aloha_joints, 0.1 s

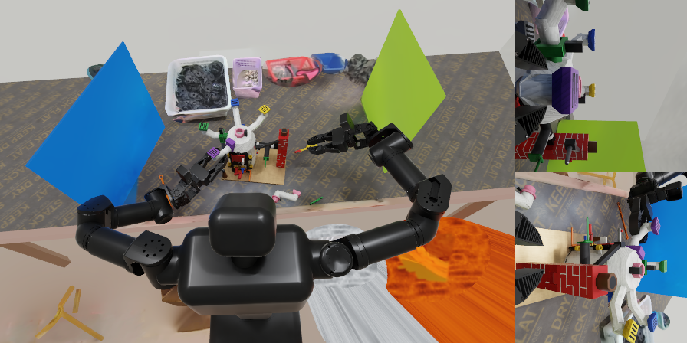R joints 72 -105 -66 -92 -66 1 64, 480 -254 224, 13 86 -49, 99 -14 0, 25. L joints -74 66 -117 -114 56 -42 19, 477 106 192, 73 -67 12, -68 -73 1, 40. Camera -167 -34 1178, 49 0 -87, -3 -100 -1
[-1.299, 1.159, -2.043, -1.982, 0.982, -0.741, 0.330, 0.42, 1.265, -1.833, -1.154, -1.606, -1.144, 0.016, 1.121, 0.26]

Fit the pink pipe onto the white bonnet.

[-1.297, 1.177, -2.049, -1.993, 0.973, -0.747, 0.327, 0.43, 1.265, -1.833, -1.154, -1.606, -1.144, 0.016, 1.121, 0.27]
